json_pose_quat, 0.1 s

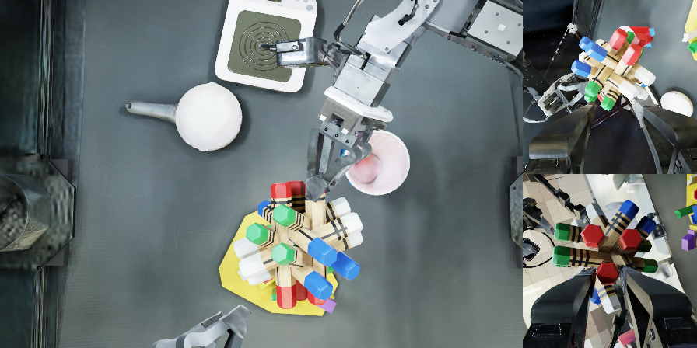R 26 -36 319, -81 48 -34, 17 -36 -92, 22. L -101 53 380, 49 -63 -60, -31 52 -80, 35. Camera 7 -5 863, 7 6 -100, 0 -100 -6
{"right": {"position": [0.026, -0.036, 0.319], "rotation": [0.464, -0.753, -0.323, 0.337], "gripper": 0.022}, "left": {"position": [-0.101, 0.053, 0.380], "rotation": [0.159, -0.256, 0.858, -0.416], "gripper": 0.035}}

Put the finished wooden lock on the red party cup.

{"right": {"position": [0.038, -0.040, 0.326], "rotation": [0.483, -0.727, -0.263, 0.413], "gripper": 0.000}, "left": {"position": [-0.096, 0.036, 0.393], "rotation": [0.199, -0.230, 0.853, -0.424], "gripper": 0.036}}
